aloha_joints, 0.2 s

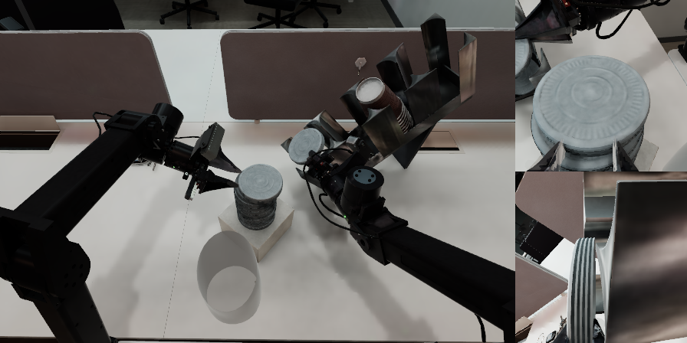R joints 24 83 45 31 5 51, 424 -124 217, 93 34 -17, 10 -64 -77, 12. L joints -14 108 100 -67 64 76, 346 58 237, -13 -91 -40, -99 14 0, 35. Camera -16 -3 733, 61 2 -80, 1 -100 -1
[-0.245, 1.880, 1.744, -1.165, 1.126, 1.326, 0.40, 0.417, 1.452, 0.783, 0.548, 0.082, 0.886, 0.14]

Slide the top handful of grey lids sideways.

[-0.278, 1.869, 1.722, -1.075, 1.120, 1.238, 0.38, 0.313, 1.555, 0.695, 0.740, -0.030, 0.871, 0.00]
